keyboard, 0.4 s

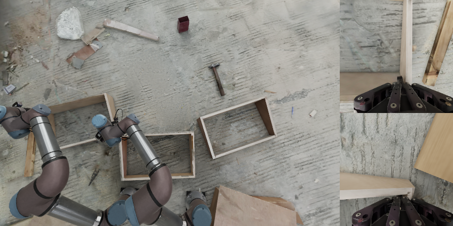R -438 1078 51, -14 98 -15, 37 -9 -92, 0. L -923 1004 177, -11 98 16, -96 -7 -27, 0. Camera 1120, 0 98 18, 100 0 0

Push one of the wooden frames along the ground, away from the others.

R> a8 s22 k1 q2 j1 x1 L> a3 s5 e2
